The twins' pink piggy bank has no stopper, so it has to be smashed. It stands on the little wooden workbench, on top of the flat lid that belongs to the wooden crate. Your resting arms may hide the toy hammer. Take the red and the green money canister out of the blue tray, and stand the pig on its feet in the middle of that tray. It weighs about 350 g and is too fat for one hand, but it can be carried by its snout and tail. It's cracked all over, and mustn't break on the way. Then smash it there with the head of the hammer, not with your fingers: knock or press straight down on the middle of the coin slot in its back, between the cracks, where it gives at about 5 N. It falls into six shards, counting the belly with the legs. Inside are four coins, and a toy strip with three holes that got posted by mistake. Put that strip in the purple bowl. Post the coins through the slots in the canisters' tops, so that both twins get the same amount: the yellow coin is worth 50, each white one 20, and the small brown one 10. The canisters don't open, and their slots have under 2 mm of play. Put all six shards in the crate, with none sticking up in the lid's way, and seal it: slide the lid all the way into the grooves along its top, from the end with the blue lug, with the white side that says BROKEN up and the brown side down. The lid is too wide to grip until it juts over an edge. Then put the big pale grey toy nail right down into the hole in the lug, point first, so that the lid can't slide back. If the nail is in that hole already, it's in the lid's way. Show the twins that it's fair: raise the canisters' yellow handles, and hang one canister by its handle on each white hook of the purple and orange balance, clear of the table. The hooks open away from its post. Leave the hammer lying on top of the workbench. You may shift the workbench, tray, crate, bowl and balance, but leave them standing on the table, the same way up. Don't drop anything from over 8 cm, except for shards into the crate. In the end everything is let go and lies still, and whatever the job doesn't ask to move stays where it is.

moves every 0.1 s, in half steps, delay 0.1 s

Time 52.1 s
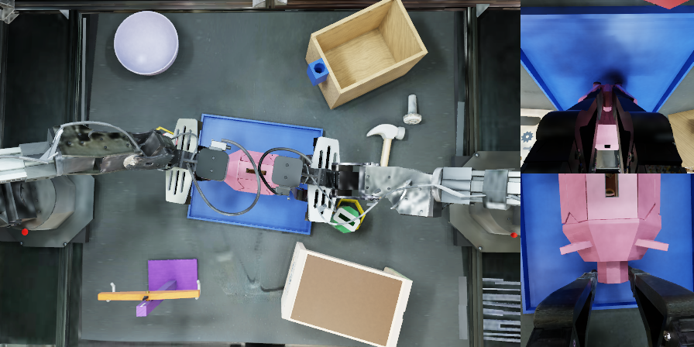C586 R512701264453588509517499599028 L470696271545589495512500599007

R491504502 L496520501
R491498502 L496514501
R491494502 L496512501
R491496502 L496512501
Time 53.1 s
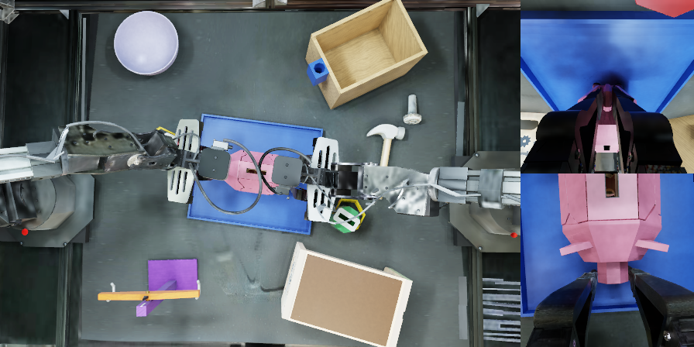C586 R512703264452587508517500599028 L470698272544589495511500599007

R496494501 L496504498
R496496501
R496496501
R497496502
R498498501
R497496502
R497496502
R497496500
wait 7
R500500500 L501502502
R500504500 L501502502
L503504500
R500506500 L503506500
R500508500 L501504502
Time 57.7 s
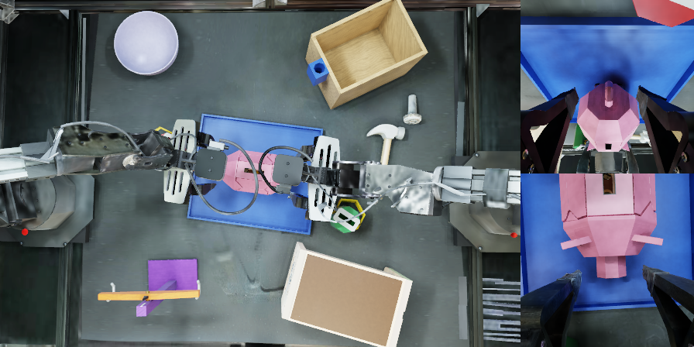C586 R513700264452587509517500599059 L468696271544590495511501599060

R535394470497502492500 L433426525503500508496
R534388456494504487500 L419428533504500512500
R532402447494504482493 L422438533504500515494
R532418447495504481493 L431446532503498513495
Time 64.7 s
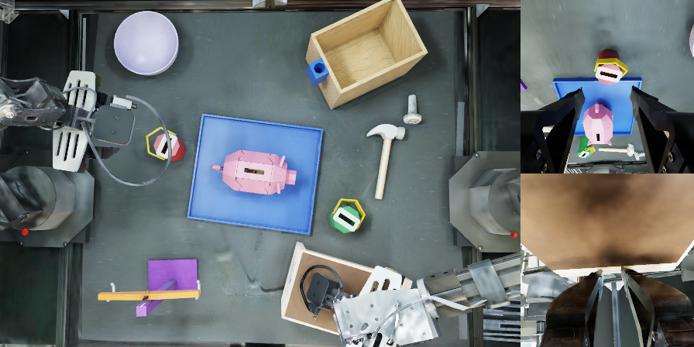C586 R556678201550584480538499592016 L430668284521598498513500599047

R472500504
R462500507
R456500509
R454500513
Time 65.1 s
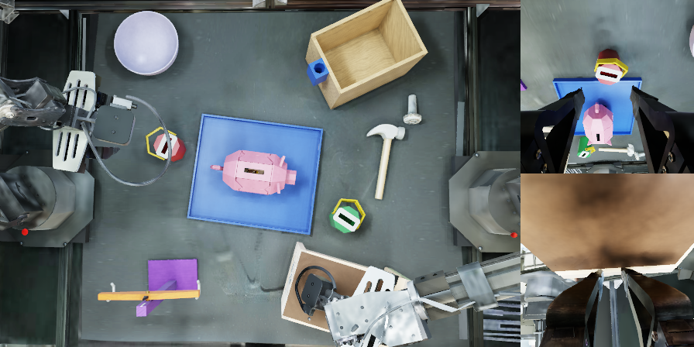C586 R554678201552583482536498593016 L430668284521598498513500599047

R454500513
R456500512
R465500510
R469498509
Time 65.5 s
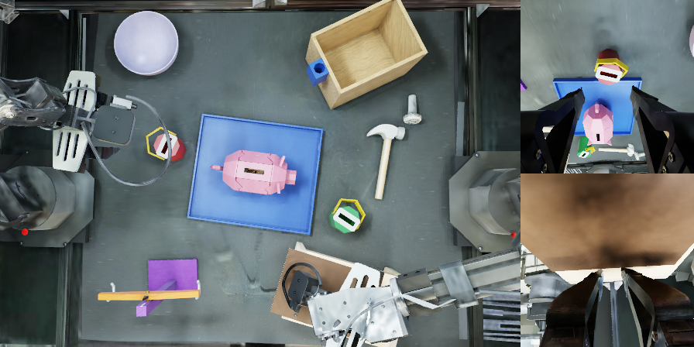C586 R549678203552583481536498593016 L430668284521598498513500599047

R469500509
R469498509
R472500509
R472500509
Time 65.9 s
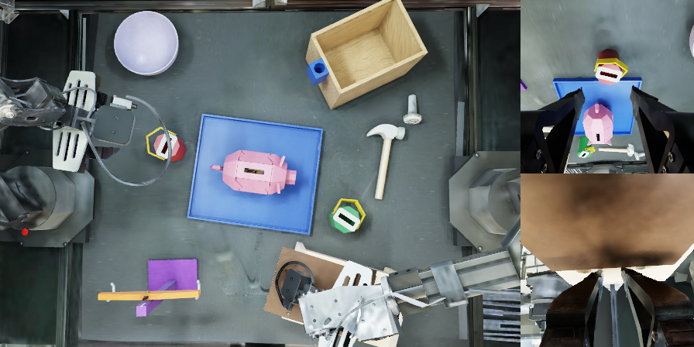C586 R546678203552583482536498593016 L430668284521598498513500599047

R471498508
R475500507
R482500506
R487500503
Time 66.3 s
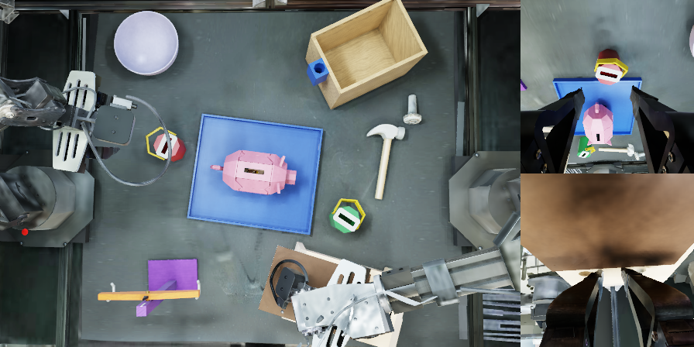C586 R544678204552583482536498593016 L430668284521598498513500599047

R485500507
R487498506
R487498506
R487498506
R487498506
R487498506
R487498506
R485498504
R487496506
R487496506
R487496506
R490496503
R494496499
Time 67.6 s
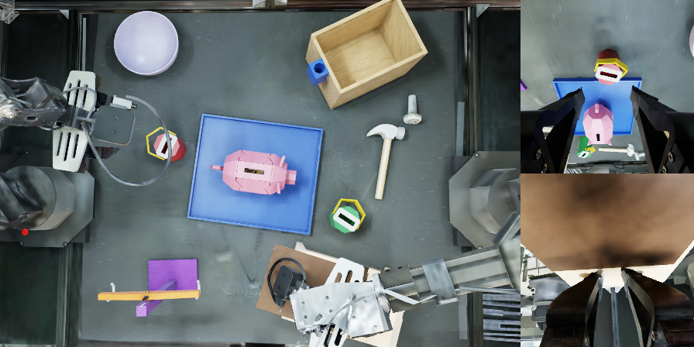C586 R542678205551584482537498593016 L430668284521598498513500599047

R498496497
R502498496
R502498496
R502498496
R502498496
R502498496
R500496497
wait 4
R504480499
R508460497
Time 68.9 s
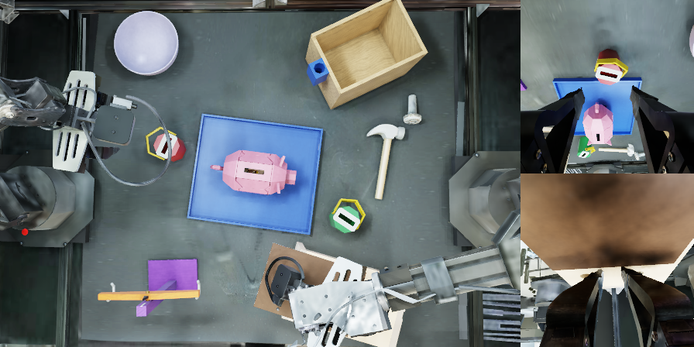C586 R542677205550585481537498593016 L430668284521598498513500599047

R519452521506510501500
R526454543511520501500
R529472566517528502500
R526490579520536500500
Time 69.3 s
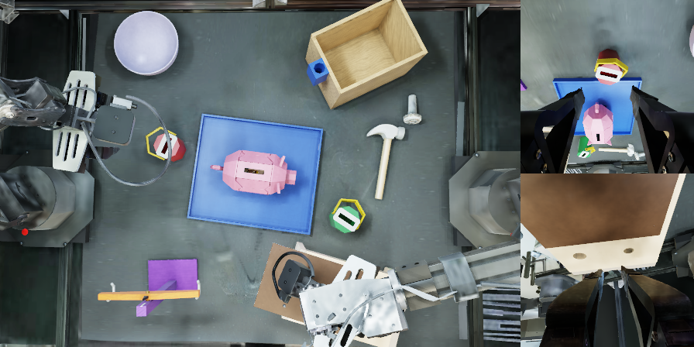C586 R544671208548585481544495590016 L430668284521598498513500599047

R524500583521538501505
R526502584521538501505
R526502584521536501500
R526504584520536500500
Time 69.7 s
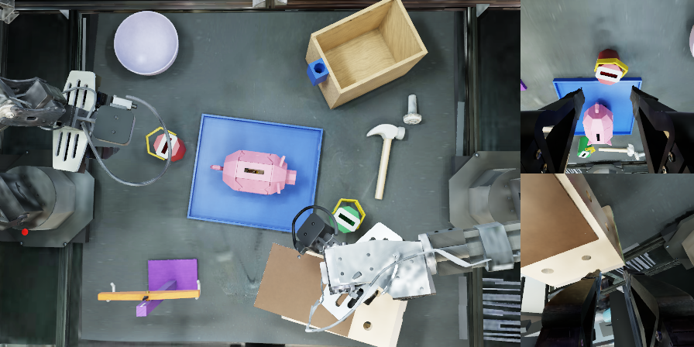C586 R547670221543588481563485576020 L430668284521598498513500599047

R526506584520538500500
R527506583520538500500
R527506583521538501505
R527506583523536500505
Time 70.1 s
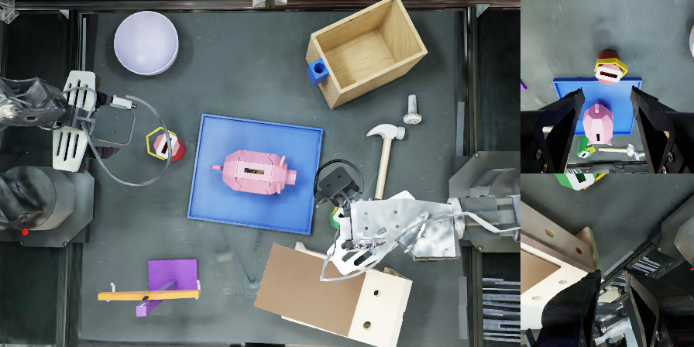C586 R550670235538591482579479557021 L430668284521598498513500599047

R527506583522538498505
R527506583522538498500
R528510585522538498500
R527514583522538498500
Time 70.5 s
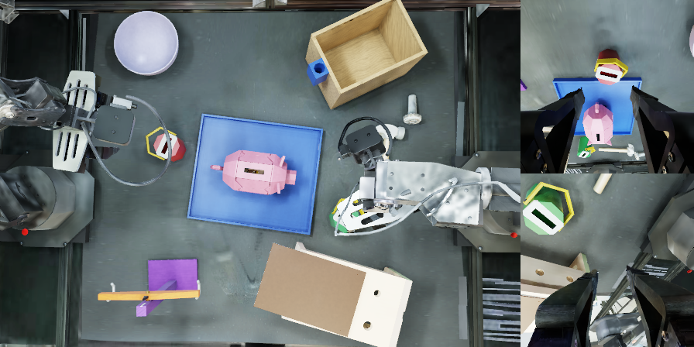C586 R552670247533593485589474538026 L430668284521598498513500599047

R527522583522538498500
R529532582520538497500
R528548575518534496505
R528560567515530496505
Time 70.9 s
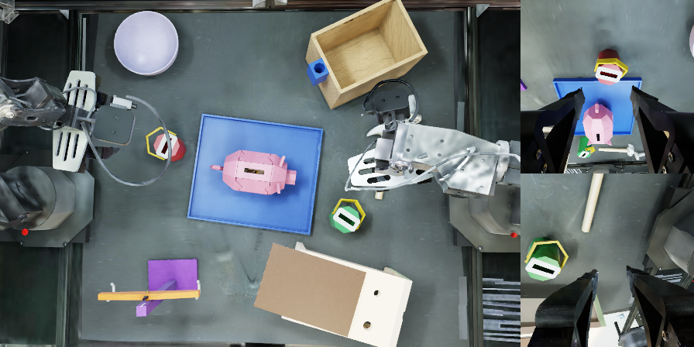C586 R555673262529595489596472510027 L430668284521598498513500599047

R525564554513524494500
R523572548511520494500
R522582541511518494500
R523582538508516494500
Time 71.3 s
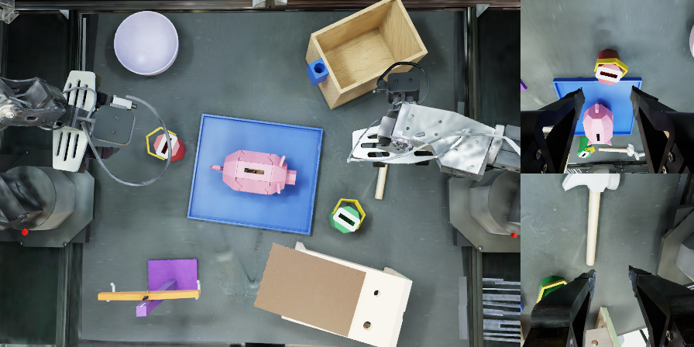C586 R557682271527596492596473495031 L430668284521598498513500599047

R520558525505510493500
R520550520503508495500
R518548516503508495500
R521550517505508493500
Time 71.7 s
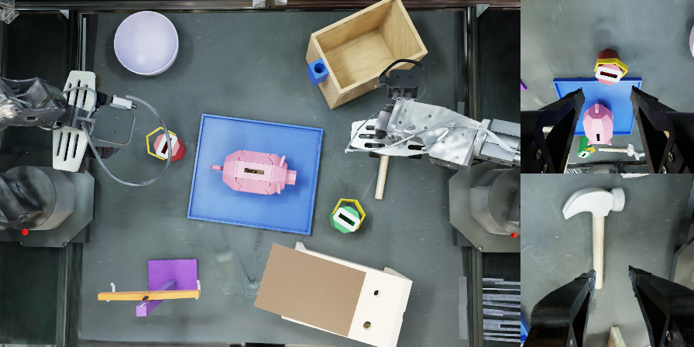C586 R558692276526596494595473486031 L430668284521598498513500599047

R520546515502506493500
R519536511502504493500
R518532506501504494500
R518528504501502494500
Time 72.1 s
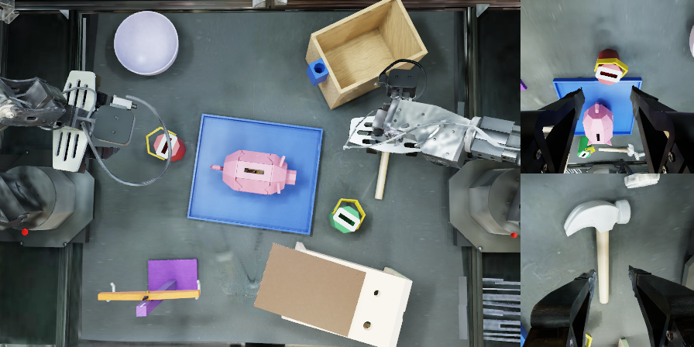C586 R558697278526597495595474483031 L430668284521598498513500599047

R518530504499500493500
R517528502499500493500
R514526504
R509522505502502496500
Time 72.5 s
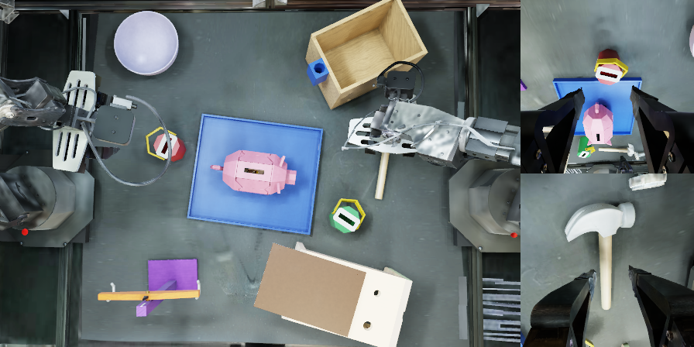C586 R558700278526597495595474483031 L430668284521598498513500599047

R511518504
R515514503
R517514502498500494500
R517512502498500494500
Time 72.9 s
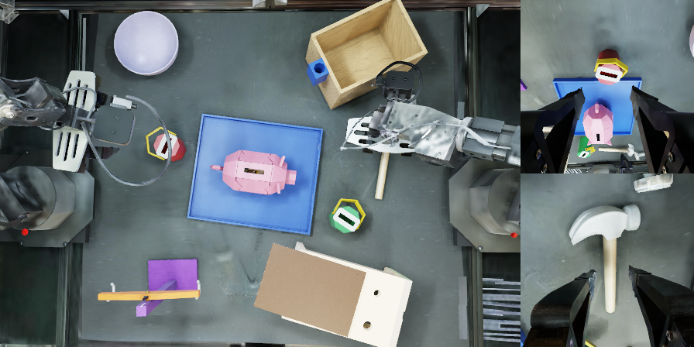C586 R557701279525597495595475481031 L430668284521598498513500599047

R517512502498500494500
R518512501499500493500
R513508500
R507506499
R506504501
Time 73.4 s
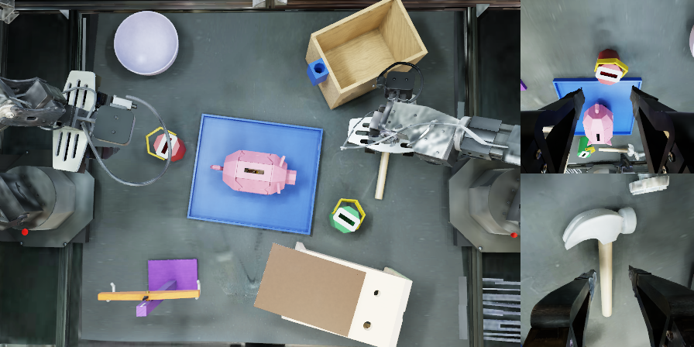C586 R559703279527596495594473482031 L430668284521598498513500599047

hold
hold
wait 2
R498512501
R498522501
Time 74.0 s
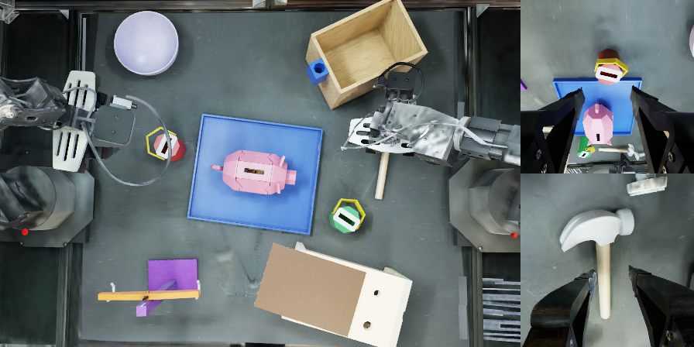C586 R560703279528596495594472482031 L430668284521598498513500599047

R497524500
R500522500
R500520500
R500518500
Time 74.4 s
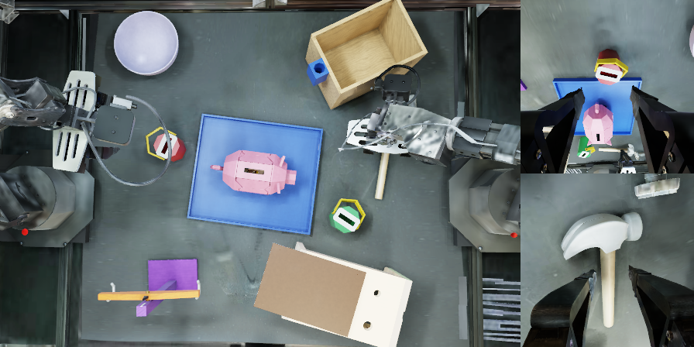C586 R559707279528596495594472482031 L430668284521598498513500599047

R500514500
R498512501
R498512501
R500510500
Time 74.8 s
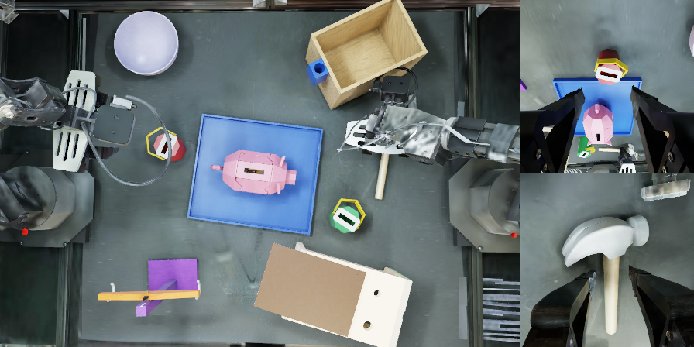C586 R559710279528596495594472482031 L430668284521598498513500599047

R500504500
hold
hold
hold
R499500498500500500469
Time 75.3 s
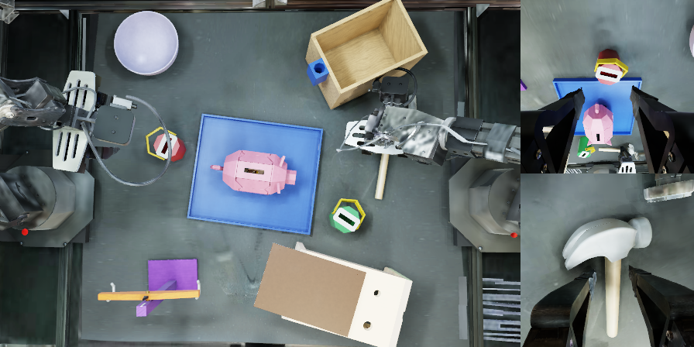C586 R559711279528596495594472482031 L430668284521598498513500599047

R499500498500500500469
R499500498500500500483
R499500498500500500486
R499500498500500500486
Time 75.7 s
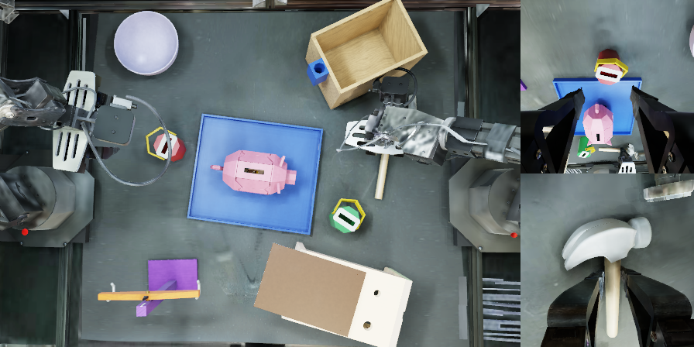C586 R559711279528596495594472482015 L430668284521598498513500599047

R499500498500500500486
R493478498500498503490
R487456500501498504490
R479420493502498506490
R473396485502498506490
R466384476504498515490
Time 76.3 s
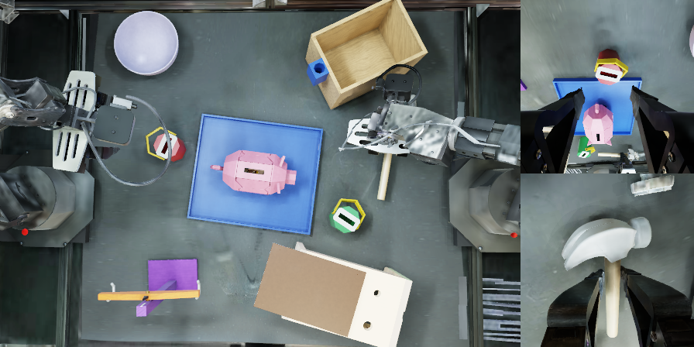C586 R559703278528596495594472481015 L430668284521598498513500599047

R461380473505496522490
R463396478508496532490
R466414483510496538490
R466426489511496543490
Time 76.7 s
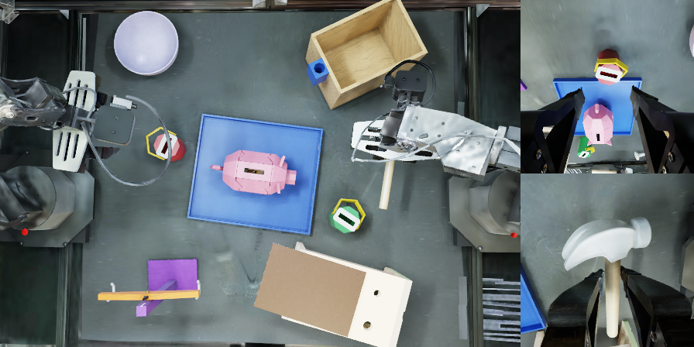C586 R554685274516599498597484481015 L430668284521598498513500599047

R467434490510496545490
R467440490510496545490
R466442489509494544490
R459448487509494544490
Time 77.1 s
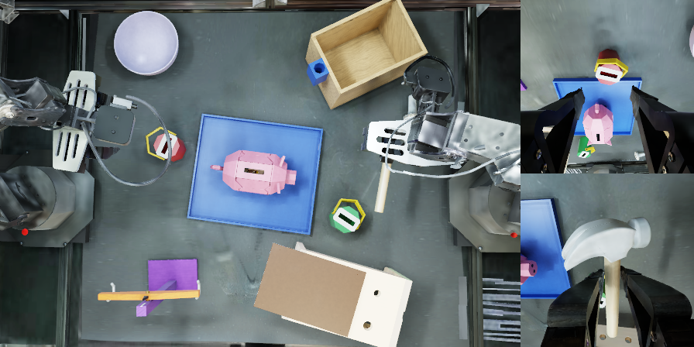C586 R549674273490599504598511482015 L430668284521598498513500599047

R455454485506494543490
R448460485507492545490
R445466482506492543490
R440472481505492545490
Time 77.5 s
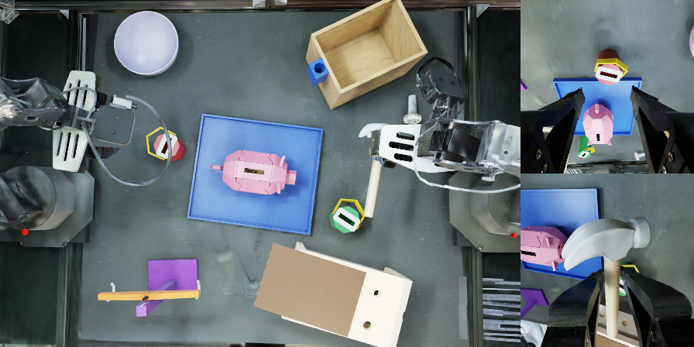C586 R541666271465593508592536485015 L430668284521598498513500599047

R435474480505492545490
R431484480503492543490
R427492479503492543490
R420496476503492543490
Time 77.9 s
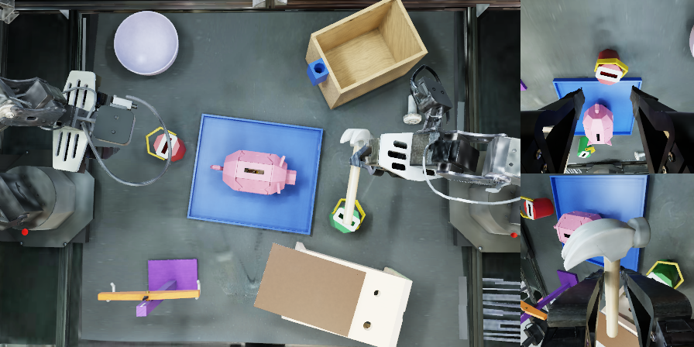C586 R531662268442581508580559488015 L430668284521598498513500599047

R413496474503494543490
R438496480502494529490
R438496480502496529490
R428496480504498530490
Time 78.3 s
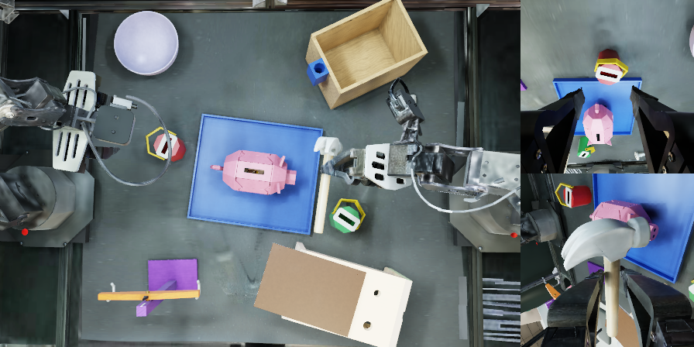C586 R519662265425566508565575490015 L430668284521598498513500599047

R437494478504498528490
R433494476507496528490
R426494477508498532490
R429494477506498531490
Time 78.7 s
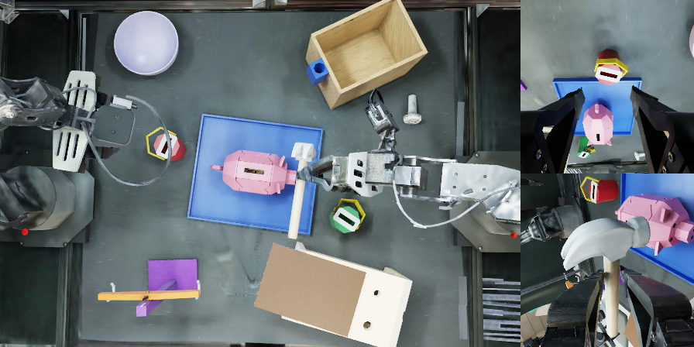C586 R508661262415553508552585491015 L430668284521598498513500599047

R427502479505504529490
R423508477504506530490
R420504479505504532490
R432508482505504526490
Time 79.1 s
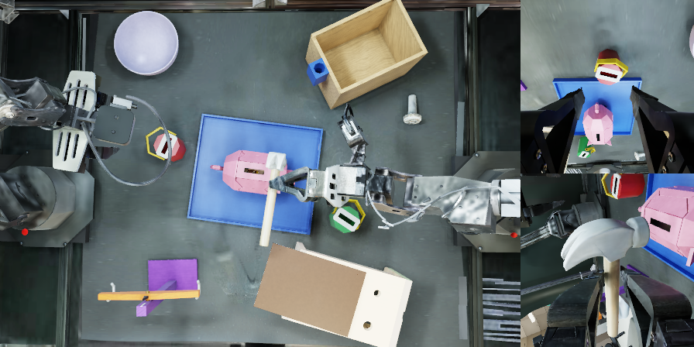C586 R497665259409539511538592491015 L430668284521598498513500599047

R448512485508502519490
R459514487507500515490
R467506490506500513490
R478504492505500509490
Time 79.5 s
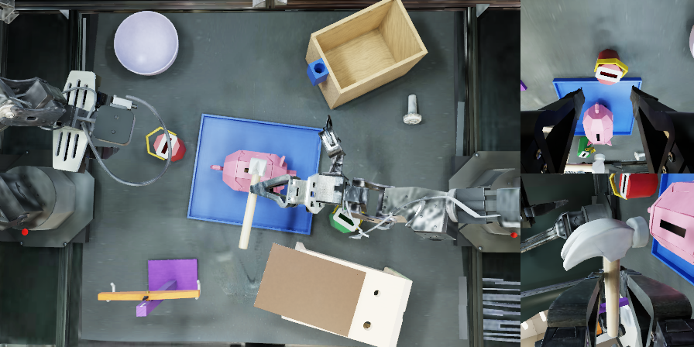C586 R489670258406531514530595492015 L430668284521598498513500599047

R485500491505498506490
R489500493504498505490
R491498492502498506490
R492500493504498505490
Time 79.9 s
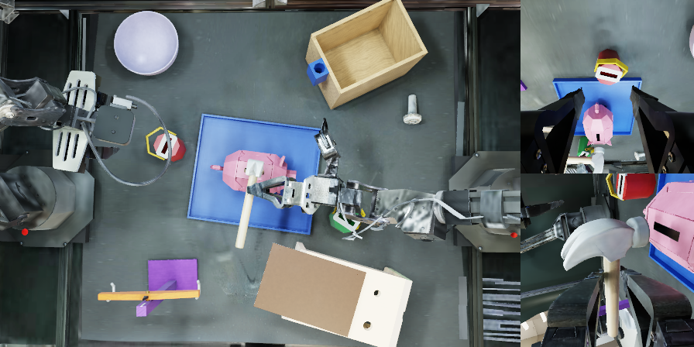C586 R488673258406530515529595493015 L430668284521598498513500599047

R494500492504498505490
R495504491
R497500492
R497494492
